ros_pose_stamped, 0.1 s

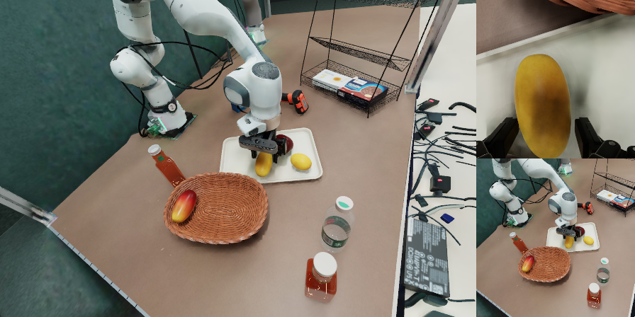R 547 -84 29, -12 -1 -99, -98 -14 12, 68. Camera 824 -542 635, -46 51 -73, 86 46 -21
pose: {position: {x: 0.5473, y: -0.0835, z: 0.0293}, orientation: {x: 0.755, y: -0.652, z: -0.042, w: 0.045}}
gripper: {position: 0.0680}

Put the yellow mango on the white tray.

pose: {position: {x: 0.5443, y: -0.0830, z: 0.0399}, orientation: {x: 0.755, y: -0.653, z: -0.042, w: 0.045}}
